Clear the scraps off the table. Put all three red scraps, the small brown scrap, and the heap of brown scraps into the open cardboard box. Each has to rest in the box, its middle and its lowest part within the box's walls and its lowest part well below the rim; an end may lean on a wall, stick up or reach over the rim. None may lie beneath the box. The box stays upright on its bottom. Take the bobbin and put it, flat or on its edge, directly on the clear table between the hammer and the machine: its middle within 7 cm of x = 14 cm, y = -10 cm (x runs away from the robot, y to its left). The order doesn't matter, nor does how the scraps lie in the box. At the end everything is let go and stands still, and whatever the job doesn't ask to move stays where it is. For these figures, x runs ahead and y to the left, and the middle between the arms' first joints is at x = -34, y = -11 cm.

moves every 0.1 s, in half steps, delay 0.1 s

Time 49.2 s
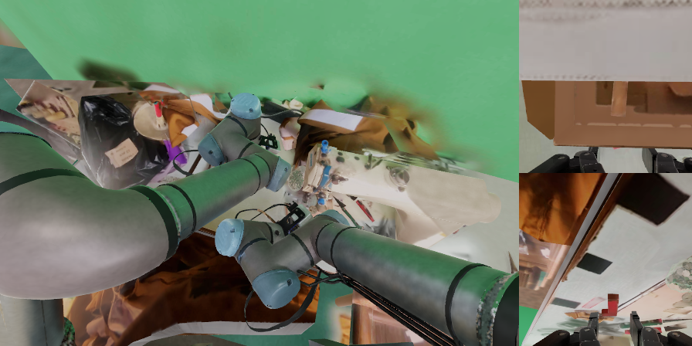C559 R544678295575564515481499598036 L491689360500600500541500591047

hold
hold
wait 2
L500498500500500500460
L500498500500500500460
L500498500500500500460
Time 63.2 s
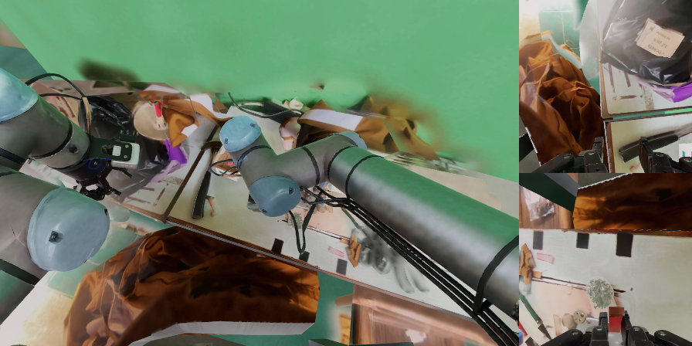C559 R513663321527596494404527509017 L420627314499599517541485590040

R417468615461380574490
R424470620470380579490
R428472624476380581490
R426476624486384584490
R426480624492388583490
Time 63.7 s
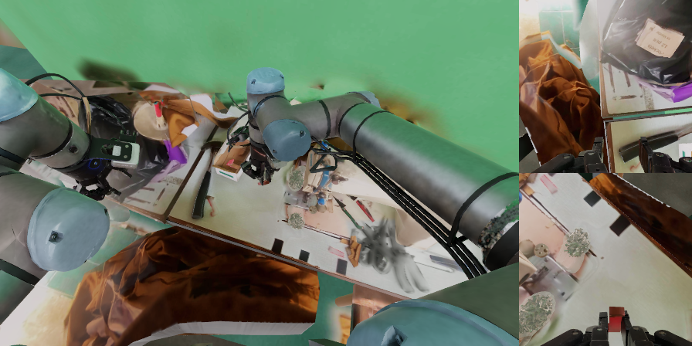C559 R500658340491598481419482444016 L420627314499599517541485590040

R423490616500398578490
R423498610503408572490
R425518594506424562490
R430534581507438552490
R432558563506456536490
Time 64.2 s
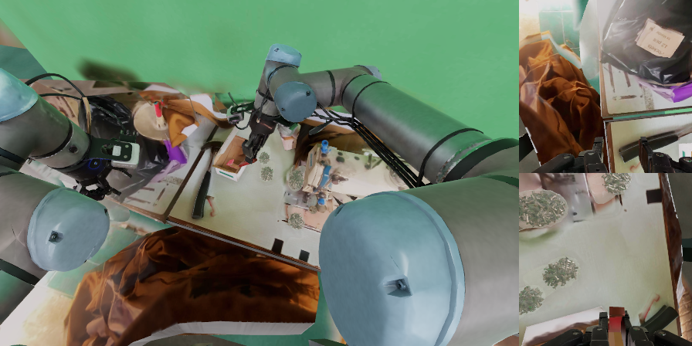C559 R490659355469591473460461417016 L420627314499599517541485590040

R433576551504470524490
R440582538503484514490
R443582530503490508490
R452570523502496504490
R462558518
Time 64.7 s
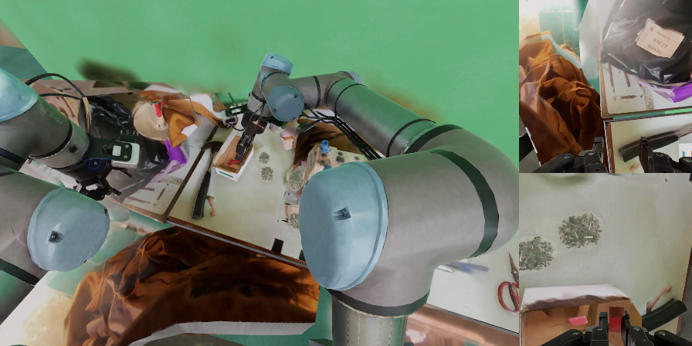C559 R481670361464588470474460412016 L420627314499599517541485590040

R471544513
R477532508
R482522506
R486514503
R490508503500500500514
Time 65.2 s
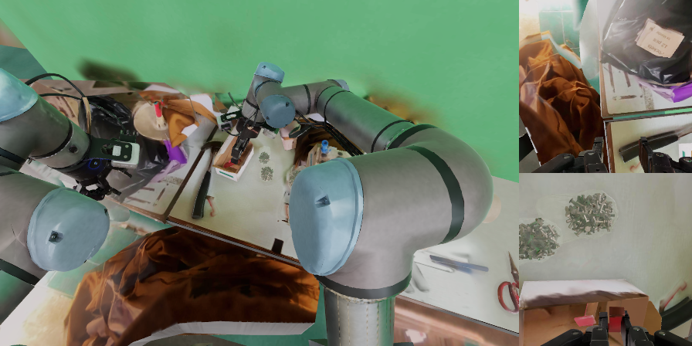C559 R478676363463588470475460412016 L420627314499599517541485590040

R494504503500500500510
R496502500500500500510
R496500500500500502510
hold
hold
